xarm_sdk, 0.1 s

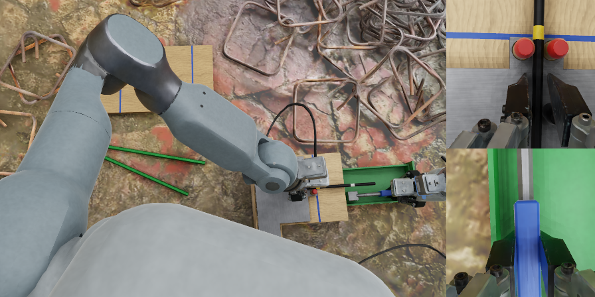R 333 -380 38, -11 25 -96, 92 38 -1, 16. L 267 -147 102, 7 -38 -92, -92 -37 8, 16. Camera 108 20 1174, 18 6 -98, 31 -95 0
right.set_servo_cartesian([333.3, -380.2, 37.9, -179.6, -16.0, 112.5])
right.set_gripper_position(134)
left.set_servo_cartesian([266.8, -147.3, 102.4, 174.8, -21.9, -66.0])
left.set_gripper_position(136)

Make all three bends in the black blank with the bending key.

right.set_servo_cartesian([330.2, -375.7, 77.7, -179.7, -11.1, 112.0])
right.set_gripper_position(0)
left.set_servo_cartesian([266.7, -147.3, 102.4, 174.8, -21.9, -66.1])
left.set_gripper_position(194)
